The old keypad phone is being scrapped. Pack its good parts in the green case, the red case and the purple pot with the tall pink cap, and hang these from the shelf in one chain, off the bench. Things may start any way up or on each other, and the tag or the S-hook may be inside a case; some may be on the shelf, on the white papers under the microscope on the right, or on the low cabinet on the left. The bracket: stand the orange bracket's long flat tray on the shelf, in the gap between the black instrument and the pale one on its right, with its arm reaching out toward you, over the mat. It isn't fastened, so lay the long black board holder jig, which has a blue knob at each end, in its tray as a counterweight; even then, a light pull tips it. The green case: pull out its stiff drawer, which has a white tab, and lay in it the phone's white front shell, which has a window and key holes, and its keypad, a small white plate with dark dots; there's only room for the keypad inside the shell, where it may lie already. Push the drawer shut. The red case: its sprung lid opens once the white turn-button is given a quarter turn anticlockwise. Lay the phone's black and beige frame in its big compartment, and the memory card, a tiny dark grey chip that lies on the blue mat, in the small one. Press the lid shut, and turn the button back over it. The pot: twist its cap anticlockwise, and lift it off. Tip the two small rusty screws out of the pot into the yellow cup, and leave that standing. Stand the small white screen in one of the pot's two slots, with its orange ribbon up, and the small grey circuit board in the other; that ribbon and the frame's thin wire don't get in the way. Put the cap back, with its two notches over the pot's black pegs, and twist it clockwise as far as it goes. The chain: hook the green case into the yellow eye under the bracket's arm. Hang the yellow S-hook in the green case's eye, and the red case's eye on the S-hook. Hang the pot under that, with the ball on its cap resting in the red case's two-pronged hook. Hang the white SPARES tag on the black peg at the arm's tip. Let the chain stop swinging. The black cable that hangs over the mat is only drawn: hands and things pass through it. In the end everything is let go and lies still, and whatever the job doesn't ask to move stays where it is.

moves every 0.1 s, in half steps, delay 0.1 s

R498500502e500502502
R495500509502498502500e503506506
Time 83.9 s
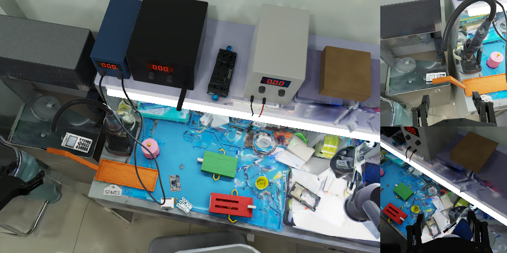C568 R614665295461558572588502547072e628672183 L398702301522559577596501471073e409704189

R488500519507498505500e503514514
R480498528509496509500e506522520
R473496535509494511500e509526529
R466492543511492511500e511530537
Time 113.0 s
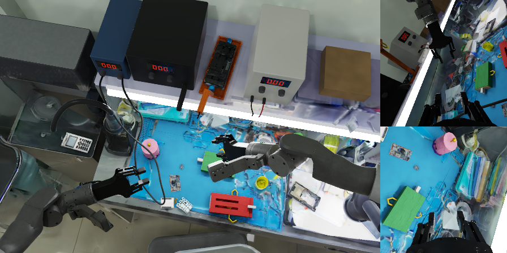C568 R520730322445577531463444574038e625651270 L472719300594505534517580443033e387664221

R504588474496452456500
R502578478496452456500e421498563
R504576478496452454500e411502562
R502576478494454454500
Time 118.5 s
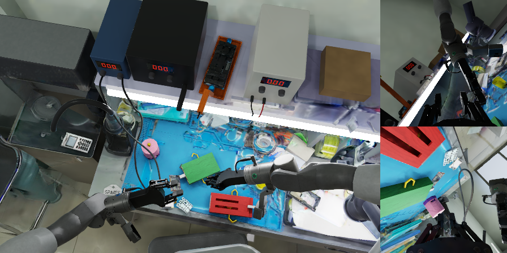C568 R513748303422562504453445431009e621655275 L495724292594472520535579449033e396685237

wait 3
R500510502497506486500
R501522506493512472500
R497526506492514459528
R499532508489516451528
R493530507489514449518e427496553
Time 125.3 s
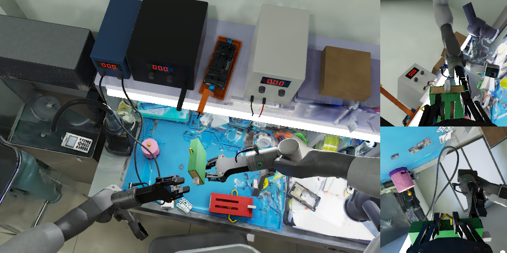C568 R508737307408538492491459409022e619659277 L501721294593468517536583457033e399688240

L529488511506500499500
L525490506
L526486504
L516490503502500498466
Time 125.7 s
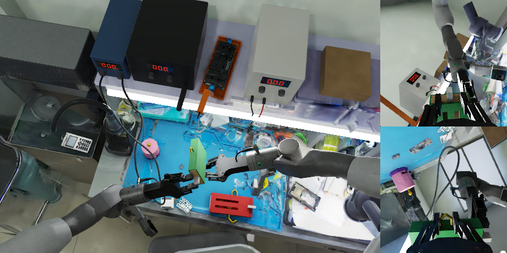C568 R508737308408538492491459409022e619659277 L506719296593466515537584461033e401690243

L506494501502500498466
L502498502500500500480
L500500502500500500490
L500500500500500500491
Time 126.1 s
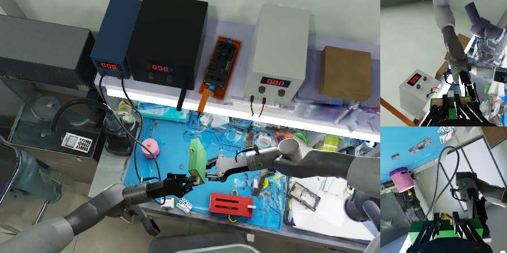C568 R508737307408538492491459409022e619659277 L508718296593466515538584461010e402690243

L500500500502500500490
hold
hold
hold
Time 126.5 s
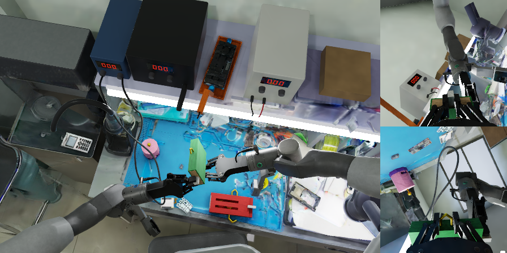C568 R508737307408538492491459409022e619659277 L508718296593466515538584461010e402690243

hold
R500500500500500500516
R500500500500500500516
R500500500500500500514
hold
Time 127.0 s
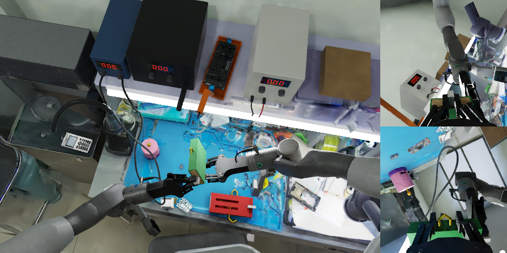C568 R508737307408538492491459409035e619659277 L508718296593465515538584462010e402690244

hold
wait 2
R518494502
R537486505
R553486509500502496500
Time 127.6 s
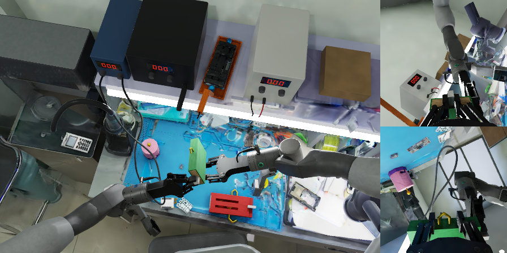C568 R510736307408538491492459409037e620658276 L508718296593465515538584462010e402690244

R559488511501502492500
R564510518507502471470 L504514500509508513491
R567530526510502455470 L508530499518516526491
R565532528512500451481 L511538505527522536491
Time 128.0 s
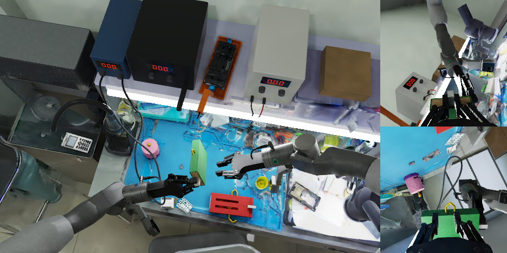C568 R522738310415552493485463408018e625653271 L509721296595471510530588464010e402689245

R567536530513502449500e507480491 L512546503532528541491
R567536528513502447500e502486496 L513542507536528543491
R565534526511502449500 L511538509536528541490
R563532526511500449500 L507532509536528539490
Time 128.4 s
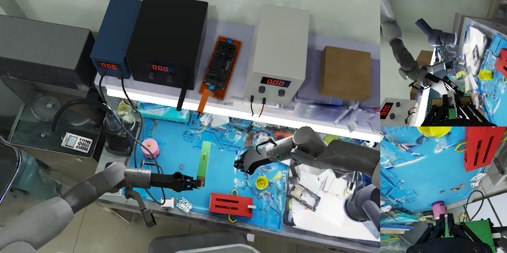C568 R537746316441581500472479406005e625648270 L511731295599502487496599484010e404685252

R565536526513500447500 L505532510538528537490
R550530522510498457500 L505530510540528537490
R537524513507498469500e484508518 L505532508540528537490e520454542
R521512510505500484500e497514506 L506530503540530537490e524450546
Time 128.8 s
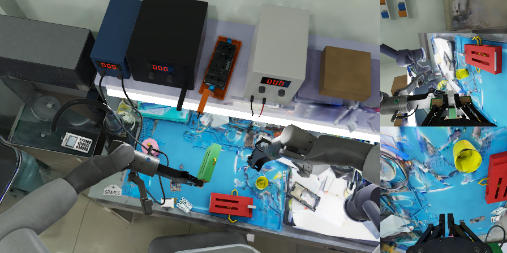C568 R549753321471596507468497405005e620645275 L511740297589535472468594514010e408678260

R504504498 L506532503538534539490
L507532505536536539490
L505532508536536537490
L503530510536536537490
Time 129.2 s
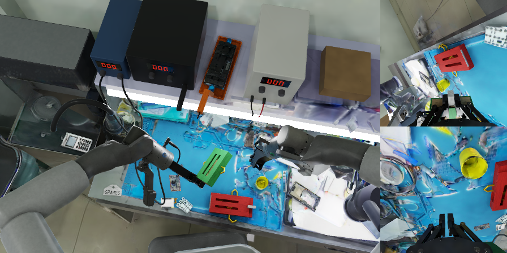C568 R551754321475597508468500405005e620646276 L512748298567567467451573548010e415670269

L499530512536538537490e559446547
L504532518535538535490e571442548
L500536524536538537490
L515540531535538535490
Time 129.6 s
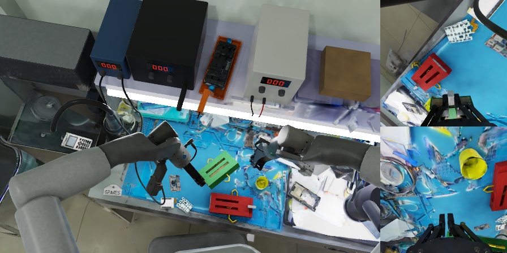C568 R551754321476597508468500405005e620646275 L512755302538589474452543576010e428661278

L529542535535538531490
L552546541532538525490e621484531
Re504510498 L567550548532538523490e637494522
Re504510498 L554538543526528518490
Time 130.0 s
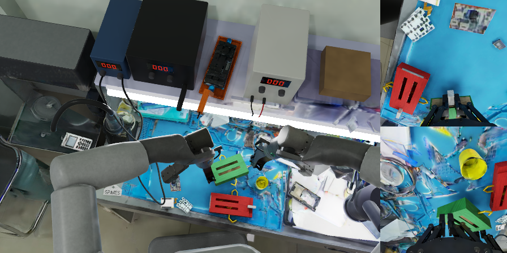C568 R551754321476597508468500405005e620646275 L519764310513599491470513595010e447658284

L541528526517518510490
L515516513509508505490
L506506499
hold
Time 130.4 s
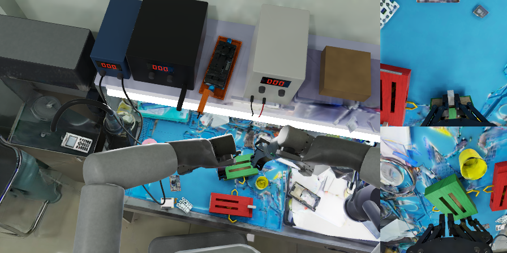C568 R551754321476597508468500405005e621647275 L527768315506600501481501598010e461659285

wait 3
L498508498
L498516498498500502490
R500516500 L500518498
R500532500 L502518498
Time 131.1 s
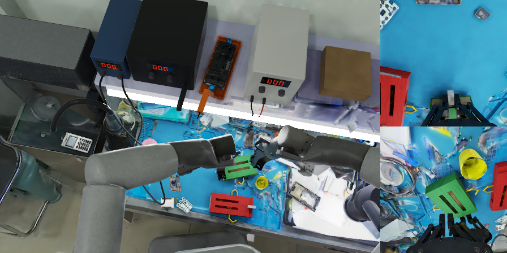C568 R551754321475597508467500405005e620648275 L526770315505600500480501598010e462660285

R500546500 L500510498
R500552498 L500504500
R500552498
R500550498
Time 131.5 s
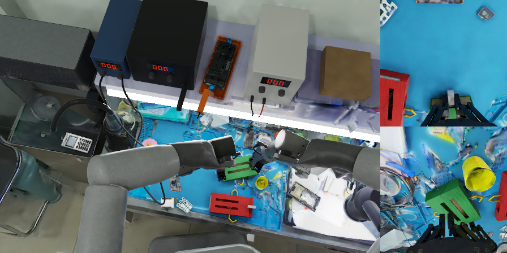C568 R551763321475597508467500405005e619651277 L526772315505600500480501598010e463662285

R500536498
R500522498
R500510500 Le496512498
R500504500 Le496512498
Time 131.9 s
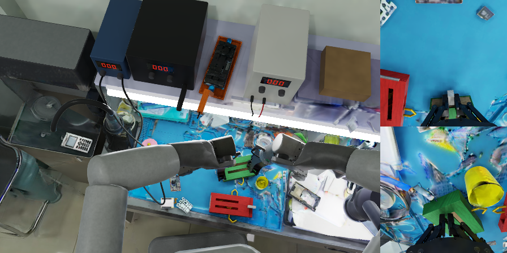C568 R551769321475597508467499405005e617654279 L526772315505600500481501598010e463662285

L502500498
L502498498
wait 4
R500502502 L504500498
R500504502
R500504502 L481500494
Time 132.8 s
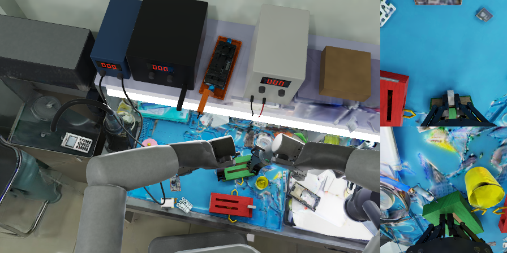C568 R551769321475597508468499405004e617654279 L526772315505600500480501598010e461663285

L461500490
L438500486
L426500483
L418500481
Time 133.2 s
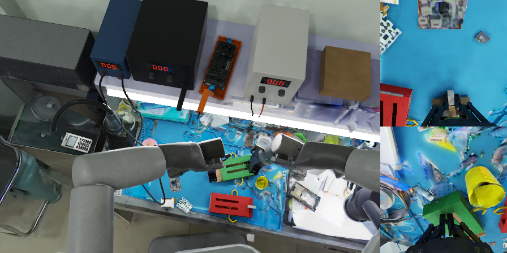C568 R551769321475597508468499405004e616654279 L517772313505600500480501598010e453661285

L418500481
L430500484
L440500485
L455502488
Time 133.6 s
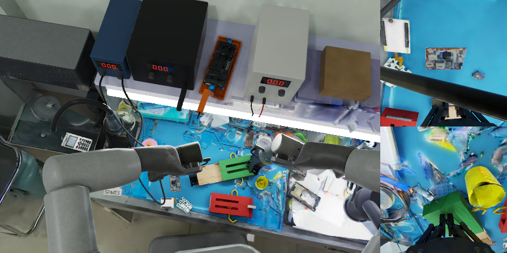C568 R551769321475597508468499405004e616654279 L503772310506600500480501598010e441658283

L465502491
L479502494e496488498
L490502497e504492502
R504502500 L494502499
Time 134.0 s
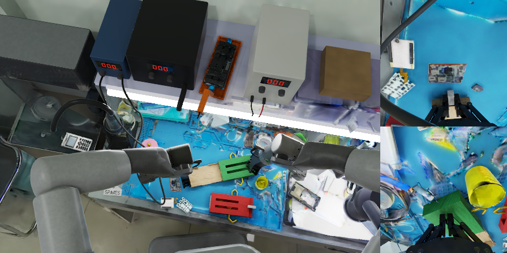C568 R551769321475597508468499405004e616654279 L498772309506600500480501598010e437656282

R504502500 L494502497
R504502500 L494502497
R504502500 L494502497
R504502500 L494502497
R504502500 L494502499
R502484500 L496502498498500504515
R502464500 L496502498500500502515
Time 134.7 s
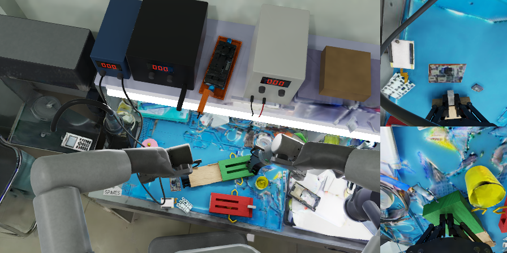C568 R551769321475597508468499405004e617654278 L498772309505600500480501598011e437655282

R499456488501520508500 L500482502500500500513
R496458474501540514500 L502460502
R500468460497552512535 L504452502491474493500
R498472458495558511535 L504458496483450486500
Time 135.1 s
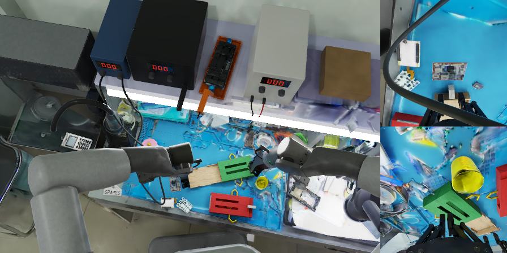C568 R551762318473595513449498414010e623654273 L497768307505600497477504597024e436654282

R498474458490560505524 L497468492480442484500
R496474460486560501506 L497476490478440484500e454504480
R494486456484558495500 L499482486478440484534e460498480
R497498450481556492500 L493486493481440488534
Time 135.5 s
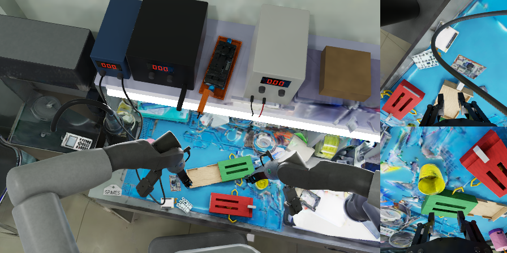C568 R551757310479596517416491446039e628656267 L498761304520597486441524577030e426655278

R495504442483552490500 L493492489479438488522
R497506442485550489500 L499496484479438486505
R493514428481552490500 L496500482479440488500
R493522422479554490500 L494504478479440490500
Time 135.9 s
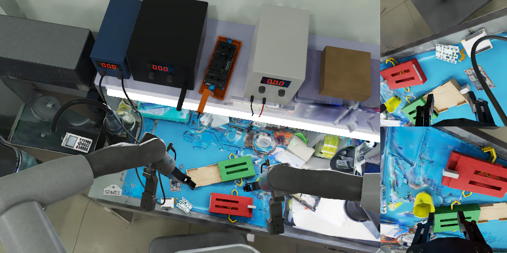C568 R552759298493599510401494486039e625658270 L498759301537591484417541538058e417656272

R492522432481538494500 L494504480477438490500
R495516446486524495500 L494504480477440490500
R497508472492512497500 L494506482477440490500e454530454
R495502490 L496506480477440488500e453536450
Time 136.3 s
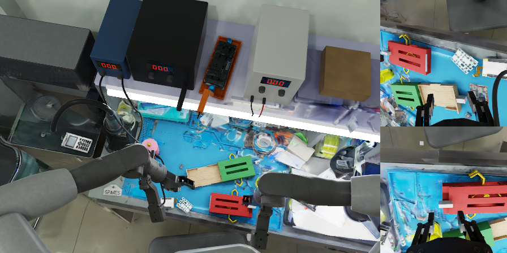C568 R551762286500600500401500512039e622661273 L498759298551586489414550491058e408658265

R496498502 L501504484477438488500
Re493482509 L499502486477438488500
Re493478511 L499502486477440488500
R501498506 L499504486477440488500
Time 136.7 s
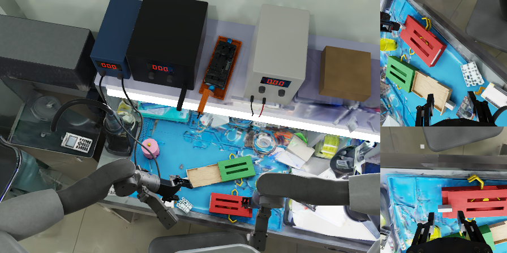C568 R551763285500600498401500513039e621661274 L498759295561579501433552446058e400664256

L499504486477440490500e476532452
R498498502 L499506486475440492500e478534454
R496498502 L501506486475438492500
R496498502e495484507 L501506484477438494500
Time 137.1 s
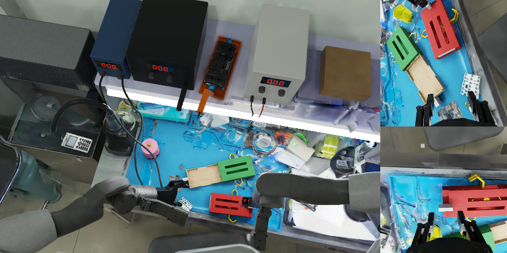C568 R551763285500600498401500512039e621659275 L497760293562577516470543415058e396669247

R498498502e493480509 L501508484478440496500
R501496506 L501508484476440498500
R498496504 L501508486476440500500
R496498502 L505508484476442500500e513560485
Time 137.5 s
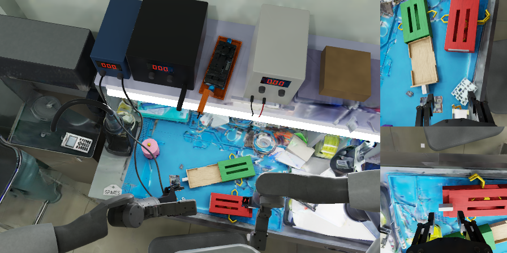C568 R551763285500600499401500512039e620657276 L496762291553580530514527405058e395675243

R496498500 L505510484474442502500e521572486
L505512484472442503500
L507510487472444505500
Re495484507 L505512488470442507500
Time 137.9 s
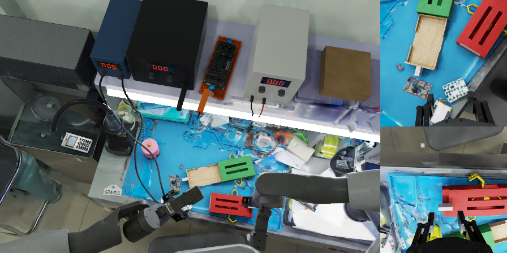C568 R551763285500600499401500513039e620657276 L496764288535587533554510416058e400688241

Re493482507 L505510493474452506500
R500498504 L506510495478460506500
L502506502488478503500
L502502502498494500500e505498508
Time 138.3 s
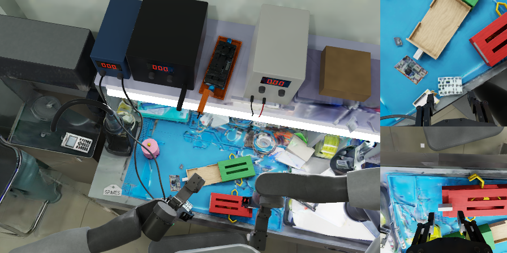C568 R551763285500600499401500512039e619655277 L496766285521594527578501437058e408700242

Le497492506
hold
hold
hold
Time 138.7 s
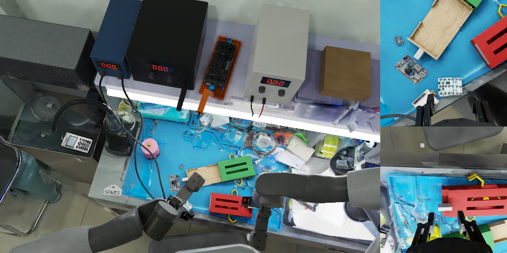C568 R551763285500600499401500512039e619655277 L496766286520594527579501438058e409700243

R500512500502502500500 L505520506500506500500
R500526500 L511540511500512498500
R502532496 L507540509498506500500
R502530496 L503532506e508496517
R502518496498500500482 L504518502500500500479e503494514
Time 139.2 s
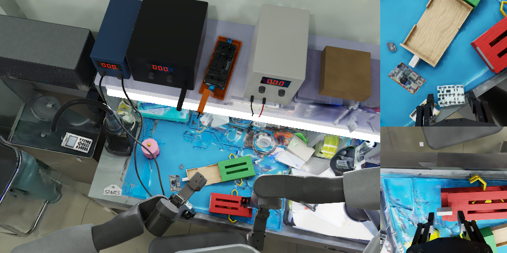C568 R551767285500600500401500513039e618657278 L498772287523594526576500435058e410700244

R502508496498500500482 L498506504500502502479
R502502498500500500488 L498502502500500502486
R502502498500500500495 L498500502500500500492
R502502498500502500495 L500502500500500500492
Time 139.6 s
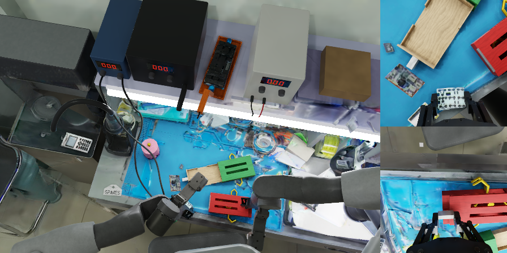C568 R551768285499600500401500513026e617658278 L498773288522594525575500434045e410700246

R502502498500502500495 L498502502500500500492
R502504498500478500505
R502506498500456500500
R502504498500438500500
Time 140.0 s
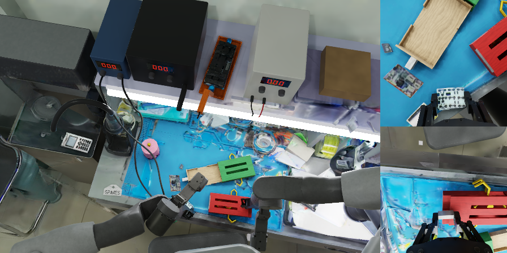C568 R551768285499600500400499502026e617657279 L498773287523594525575499434045e410700246

R502504498500424500500
R502504498500420498500 Le499488514
R502504498500420498500e492502505 Le497486516
R502504498498420500500e500508500
